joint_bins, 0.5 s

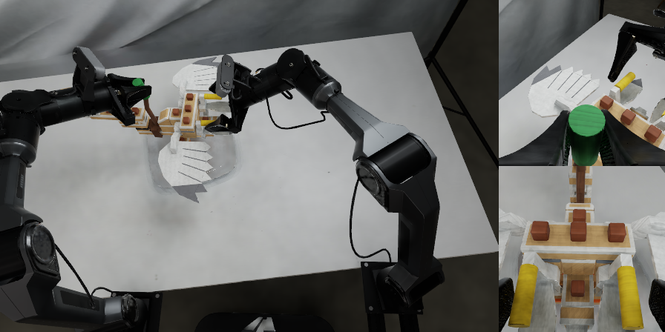R joints 24 121 -102 55 56 -81, 411 56 208, 12 80 -58, 99 -15 -1, 98. L joints 17 100 -81 -66 65 91, 432 193 284, 48 -76 -45, -84 -54 2, 19. Camera -20 -13 840, 40 1 -92, -11 -99 -6

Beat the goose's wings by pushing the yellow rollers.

128 131 139 136 120 114 255 128 131 142 119 122 146 0
